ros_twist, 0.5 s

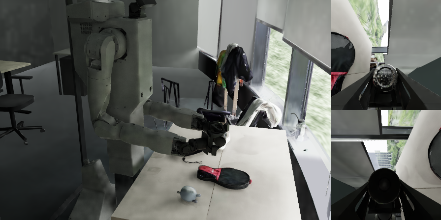R 563 -62 204, 74 67 0, 0 0 -100, 59. L 568 -17 204, 74 -67 0, 0 -1 100, 50. Base. Camera 824 -1559 910, -33 88 -34, 94 35 0

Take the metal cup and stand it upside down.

right_twist: {linear: {x: 0.000, y: 0.000, z: -0.001}, angular: {x: 0.00, y: 0.00, z: 0.00}}
right_gripper: {position: 0.084}
left_twist: {linear: {x: 0.000, y: 0.000, z: -0.001}, angular: {x: 0.00, y: 0.00, z: 0.00}}
left_gripper: {position: 0.036}
cmd_vel: {linear: {x: 0.000, y: 0.000}, angular: {z: 0.000}}
